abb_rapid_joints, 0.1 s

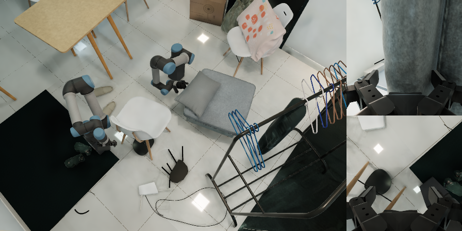R joints -204 -118 117 -89 -89 17, 325 -597 603, 1 2 -100, -66 -75 -2, 85. L joints -264 -32 121 -2 -29 -177, 374 374 413, 87 11 48, 48 6 -87, 85. Camera 1166 -756 2529, -30 33 -90, 75 67 0
T_ROB_R: MoveAbsJ [-204.3,-117.6,116.7,-89.1,-88.9,17.0], vmax, fine, tool0;
T_ROB_R: g_MoveTo 84.9;
T_ROB_L: MoveAbsJ [-264.5,-31.8,120.6,-2.0,-29.0,-176.7], vmax, fine, tool0;
T_ROB_L: g_MoveTo 84.7;

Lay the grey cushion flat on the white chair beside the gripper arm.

T_ROB_L: g_MoveTo 81.0;
